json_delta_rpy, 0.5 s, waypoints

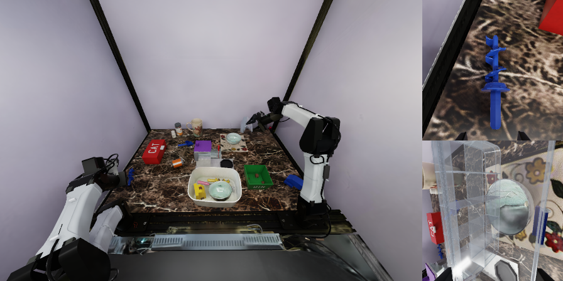R 494 -259 195, 32 65 -69, -12 -69 -71, 66. L 173 479 81, 55 20 -81, 33 -94 -1, 42. Camera -170 14 643, 76 -1 -65, -1 -100 0

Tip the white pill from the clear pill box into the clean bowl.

{"right": {"position": {"x": -58.0, "y": -71.9, "z": -30.0}, "rotation": {"roll": -19.0, "pitch": 5.4, "yaw": -6.6}, "grip": 0.65}, "left": {"position": {"x": -0.5, "y": 1.0, "z": 0.1}, "rotation": {"roll": -0.2, "pitch": 0.1, "yaw": 0.6}}}
